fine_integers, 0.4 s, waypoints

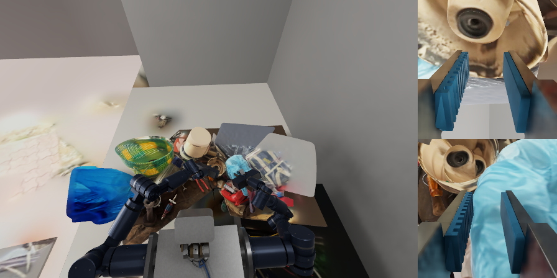R 453 -245 227, 65 30 -70, 42 -91 0, 19. L 550 -85 155, 57 -33 -75, 49 87 -1, 23. Camera -41 -35 1249, 62 -3 -79, -5 -100 0
45264,-24464,22667,-26908,-5875,-11263,1878,54997,-8525,15455,6164,23547,-2405,2311

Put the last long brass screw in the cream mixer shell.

45213,-24249,22505,-26917,-5950,-11208,1834,52910,-617,20194,7212,23819,-2577,4048
